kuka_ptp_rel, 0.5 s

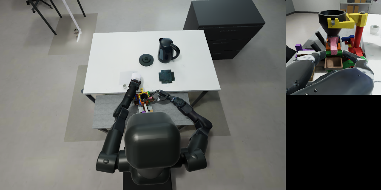R joints -37 -38 47 11 41 3 9, 466 -61 69, -21 94 -25, 98 22 -1, 32, tips -1 98 167, -3 152 182, -10 98 117, -31 99 119, -48 100 120. L joints -63 3 -24 52 79 7 -32, 646 74 24, 7 18 -98, 94 -33 0, 16, tips -6 113 157, -7 158 166, 8 110 110, 33 113 109, 41 114 111. Camera 40 24 1092, 40 1 -92, -2 -100 -2

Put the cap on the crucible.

R: GRIP(35.8)
L: PTP_REL {A1 -0.55, A2 0.80, A3 0.53, A4 -2.55, A5 0.10, A6 -0.36, A7 -3.06}
L: GRIP(0.0)
